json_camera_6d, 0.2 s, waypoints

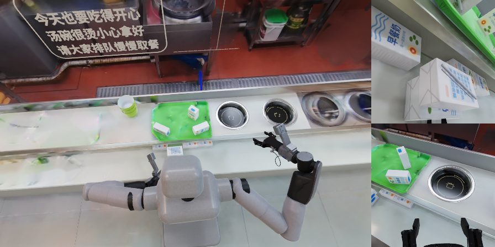R 401 72 1040, -40 -35 85, 87 -43 23, 70. L -68 257 1333, 49 -38 79, 69 -39 -61, 16. Camera 1322, -2 -46 -89
{"right": {"position": [0.401, 0.072, 1.040], "rotation": [-0.284, -0.835, -0.472, 0.872, -0.429, 0.235], "gripper": 0.070}, "left": {"position": [-0.068, 0.257, 1.333], "rotation": [-0.535, -0.842, -0.074, 0.691, -0.386, -0.611], "gripper": 0.016}}

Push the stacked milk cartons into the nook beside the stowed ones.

{"right": {"position": [0.401, 0.072, 1.040], "rotation": [-0.284, -0.835, -0.472, 0.872, -0.429, 0.235], "gripper": 0.070}, "left": {"position": [-0.071, 0.225, 1.345], "rotation": [-0.536, -0.839, -0.090, 0.692, -0.376, -0.616], "gripper": 0.016}}
